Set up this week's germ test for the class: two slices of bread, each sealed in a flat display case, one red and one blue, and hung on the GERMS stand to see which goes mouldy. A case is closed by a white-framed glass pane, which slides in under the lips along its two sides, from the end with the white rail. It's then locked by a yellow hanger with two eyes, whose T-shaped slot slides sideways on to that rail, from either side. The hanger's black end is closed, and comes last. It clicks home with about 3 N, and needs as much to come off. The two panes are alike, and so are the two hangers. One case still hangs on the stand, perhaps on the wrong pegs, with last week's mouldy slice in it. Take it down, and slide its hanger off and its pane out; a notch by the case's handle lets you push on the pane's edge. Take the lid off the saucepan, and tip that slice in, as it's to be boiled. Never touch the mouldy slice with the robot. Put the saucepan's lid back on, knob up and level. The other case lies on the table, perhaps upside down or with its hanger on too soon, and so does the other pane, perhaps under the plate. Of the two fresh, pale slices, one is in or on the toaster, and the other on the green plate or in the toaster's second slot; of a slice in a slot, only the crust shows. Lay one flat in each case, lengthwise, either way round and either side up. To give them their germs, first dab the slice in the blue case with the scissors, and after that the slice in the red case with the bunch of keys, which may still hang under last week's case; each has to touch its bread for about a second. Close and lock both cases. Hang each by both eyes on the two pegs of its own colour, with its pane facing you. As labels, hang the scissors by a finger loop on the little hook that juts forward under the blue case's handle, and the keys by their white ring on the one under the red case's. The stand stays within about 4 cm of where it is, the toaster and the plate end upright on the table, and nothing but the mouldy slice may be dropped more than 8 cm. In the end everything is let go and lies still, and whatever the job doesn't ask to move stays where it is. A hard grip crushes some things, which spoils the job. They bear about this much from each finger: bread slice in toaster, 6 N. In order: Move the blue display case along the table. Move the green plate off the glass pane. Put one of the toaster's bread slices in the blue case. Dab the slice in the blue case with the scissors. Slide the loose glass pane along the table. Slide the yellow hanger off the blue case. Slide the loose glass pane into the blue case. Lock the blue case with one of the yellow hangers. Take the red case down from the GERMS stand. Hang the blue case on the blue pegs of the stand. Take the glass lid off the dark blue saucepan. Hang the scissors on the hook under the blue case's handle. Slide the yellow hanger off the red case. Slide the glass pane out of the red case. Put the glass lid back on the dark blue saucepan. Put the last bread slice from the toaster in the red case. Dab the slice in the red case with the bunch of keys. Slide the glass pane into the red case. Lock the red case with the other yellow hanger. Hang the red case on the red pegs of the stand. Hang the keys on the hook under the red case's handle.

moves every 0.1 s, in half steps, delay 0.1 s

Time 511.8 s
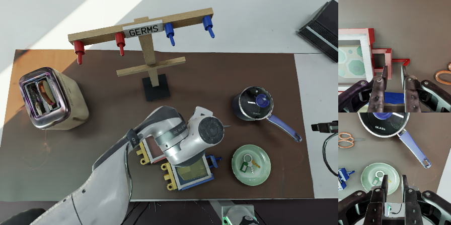C582 R624613254500600500600500507023e609553135 L529677251499600500593501537027e435581184

L558482430
L558486432500504500500
L557488438
L561488440500502500500
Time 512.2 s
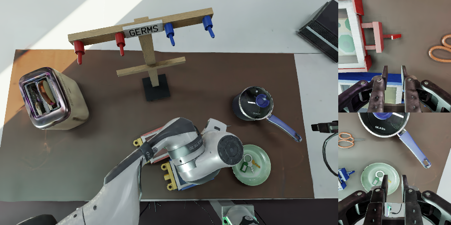C582 R624613254500600500600500507023e609553135 L539674240499600500594501534027e439581181

L563490442500502500500
L562490444
L562494448500502500500
L555494456500502500500
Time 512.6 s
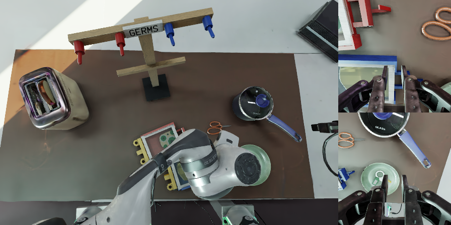C582 R624613254500600500600500507023e609553135 L550672228500600499595501532027e443582178

L548496465
L539496476502502500500
L532496483
L525500491
